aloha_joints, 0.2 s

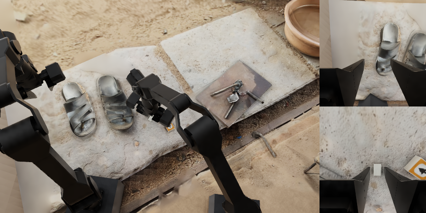R joints 43 145 106 -52 0 65, 336 92 14, -1 0 -100, -37 -93 1, 27. L joints 37 108 87 -63 0 -1, 301 449 191, 9 5 -99, 61 -79 1, 50. Camera -27 6 905, 42 6 -91, 14 -99 0
[0.642, 1.880, 1.521, -1.107, 0.007, -0.016, 0.58, 0.752, 2.527, 1.851, -0.902, 0.001, 1.135, 0.31]

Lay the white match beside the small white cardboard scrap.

[0.642, 1.880, 1.521, -1.107, 0.007, -0.016, 0.58, 0.752, 2.527, 1.853, -0.903, 0.001, 1.129, 0.30]
